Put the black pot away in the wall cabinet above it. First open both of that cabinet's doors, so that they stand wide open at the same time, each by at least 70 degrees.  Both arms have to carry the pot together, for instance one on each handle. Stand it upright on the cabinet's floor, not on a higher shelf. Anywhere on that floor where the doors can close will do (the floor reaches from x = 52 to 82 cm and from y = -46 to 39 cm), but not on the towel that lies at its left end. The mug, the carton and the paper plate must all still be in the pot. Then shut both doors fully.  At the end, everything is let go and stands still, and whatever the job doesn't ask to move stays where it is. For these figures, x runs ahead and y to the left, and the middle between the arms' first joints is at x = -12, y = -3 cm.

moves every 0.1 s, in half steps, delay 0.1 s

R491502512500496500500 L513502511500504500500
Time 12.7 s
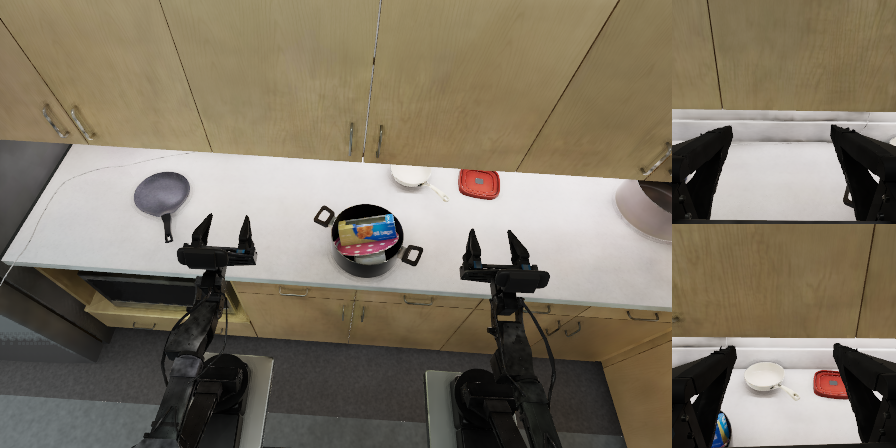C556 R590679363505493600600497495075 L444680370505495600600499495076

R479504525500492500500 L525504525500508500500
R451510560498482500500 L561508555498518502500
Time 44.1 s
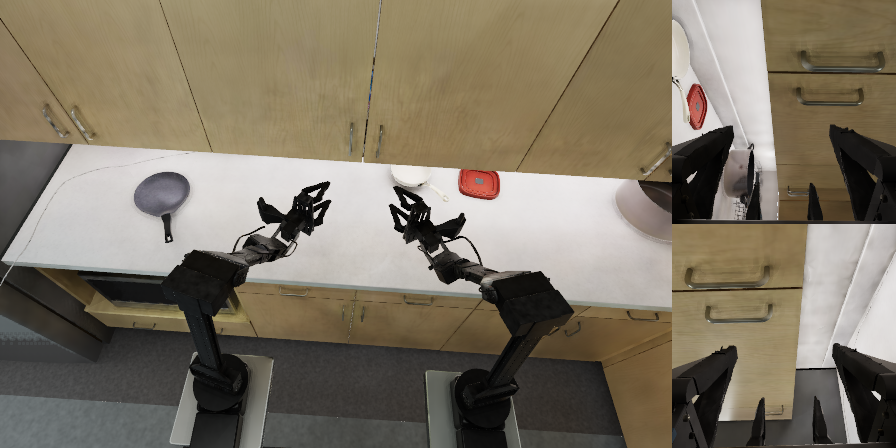C556 R544709409455499589499600501074 L500710412555500584499400501074

hold
hold
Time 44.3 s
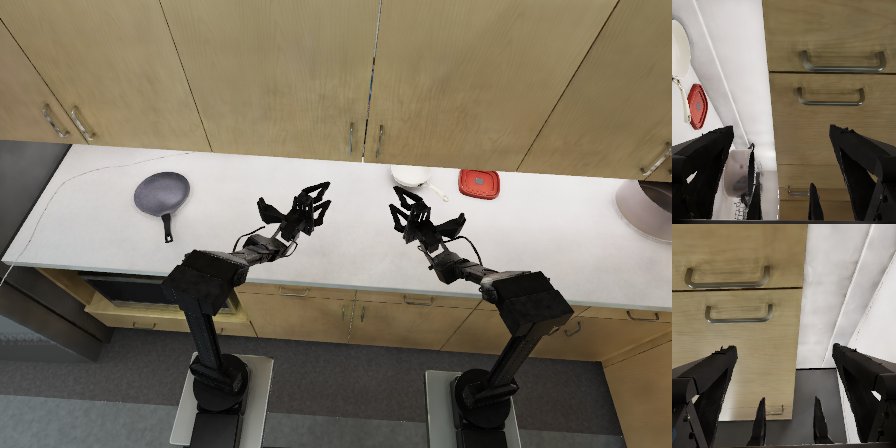C556 R544709409455499589499600501074 L500710412555501584499400501074

hold
hold
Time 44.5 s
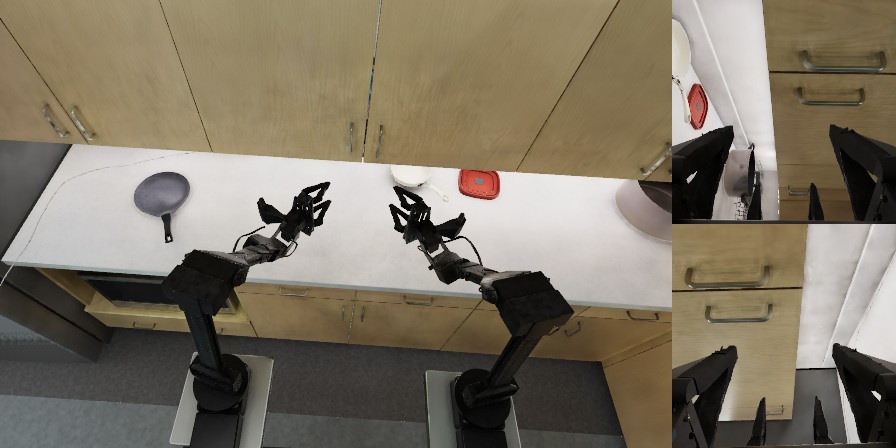C556 R544709409455499589499600501074 L500710412555501584499400501074

hold
hold
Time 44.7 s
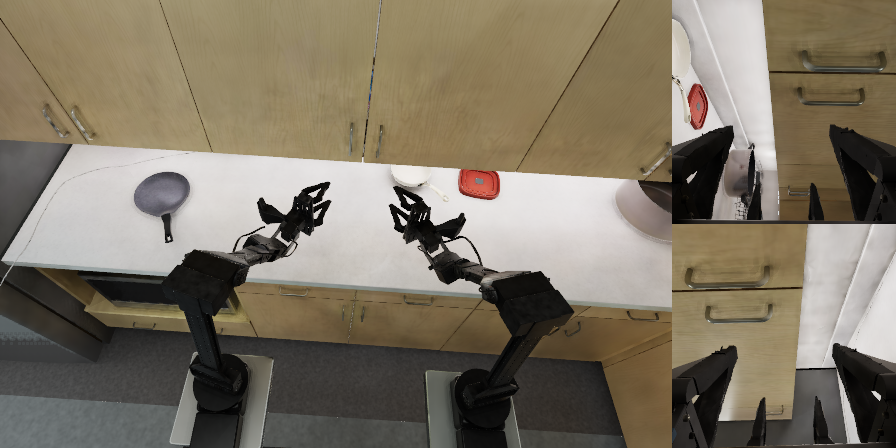C556 R544709409455499589499600501074 L500710412555501584499400501074

hold
hold
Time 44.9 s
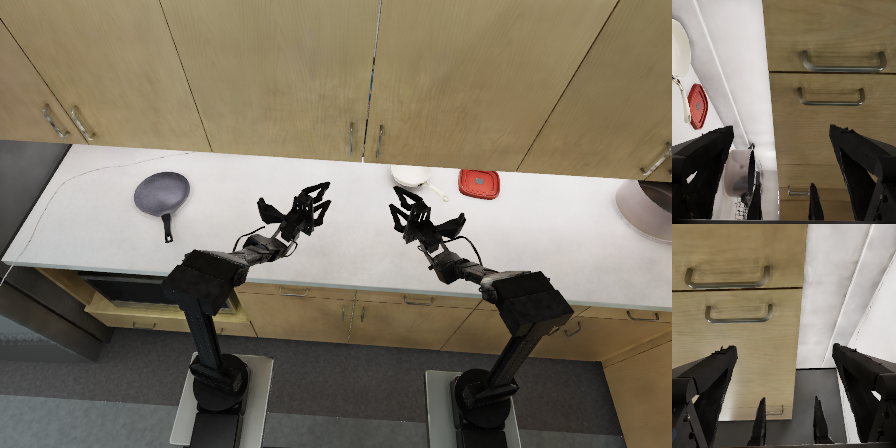C556 R544709409455499589499600501074 L500710412555501584499400501074

hold
hold
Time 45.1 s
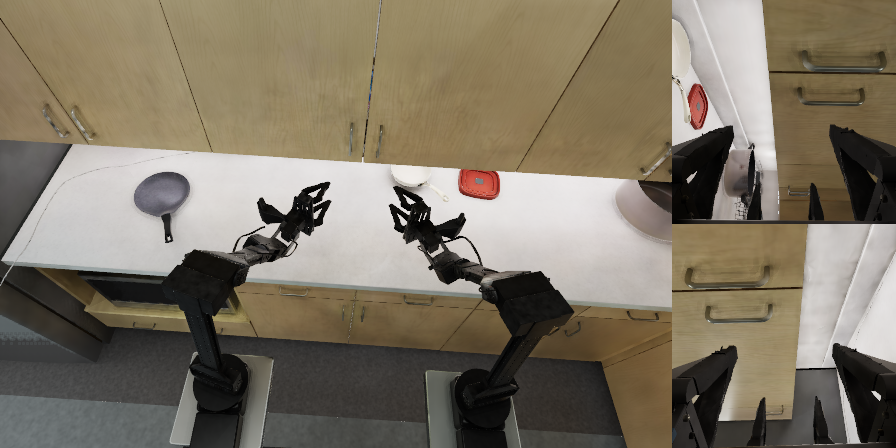C556 R544709409455499589499600501074 L500710412555501584499400501074

hold
hold
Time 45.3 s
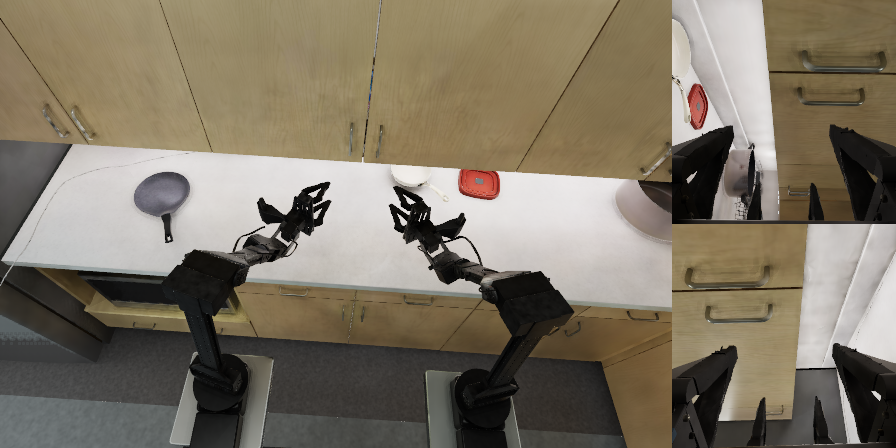C556 R544709409455499589499600501074 L500710412555501584499400501074

done
